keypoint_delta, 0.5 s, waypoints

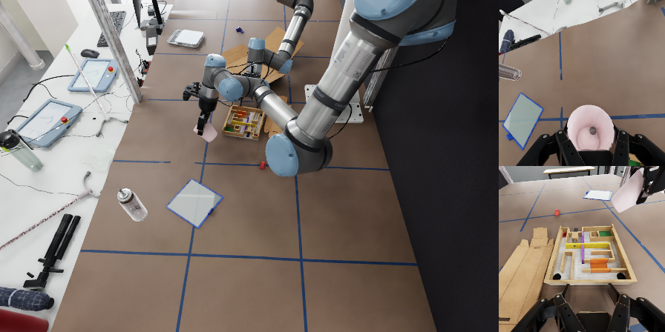R -8 1007 1050, -13 81 -58, -98 0 22, 79. L -211 928 842, -28 93 -22, 13 26 96, 75. Camera 1020, 0 82 57, 100 1 0

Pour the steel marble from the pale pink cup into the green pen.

R500500500504500499496500501 L608464509586492501539540600
